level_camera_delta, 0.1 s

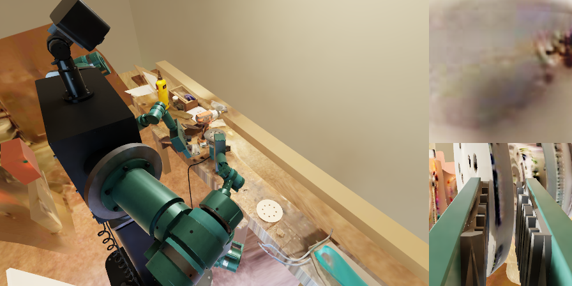R 14 734 849, -7 35 94, 1 94 -35, 11. L -140 810 872, 34 94 6, 17 0 -98, 69. Camera 894, 0 65 76, 100 0 0

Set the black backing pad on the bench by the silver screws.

R501494499500500499495 L498501499500500501495
